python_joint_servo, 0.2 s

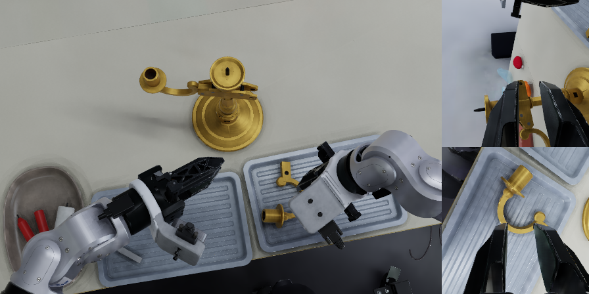R joints -62 -73 53 -27 14 23 65, 225 -89 71, -4 41 -91, 88 45 17, 22. L joints -42 69 -35 -15 14 -32 -13, 271 34 160, 34 -90 -28, -22 21 -95, 18. Camera 142 50 822, 22 -4 -97, -19 -98 0
right.servo_j([-1.075, -1.267, 0.917, -0.475, 0.246, 0.402, 1.130])
right.gripper.move(0.022)
left.servo_j([-0.726, 1.210, -0.606, -0.255, 0.249, -0.560, -0.228])
left.gripper.move(0.018)

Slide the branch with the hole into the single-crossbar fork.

right.servo_j([-1.144, -1.218, 1.005, -0.521, 0.135, 0.486, 1.209])
left.servo_j([-0.772, 1.246, -0.625, -0.197, 0.123, -0.737, -0.291])
left.gripper.move(0.019)
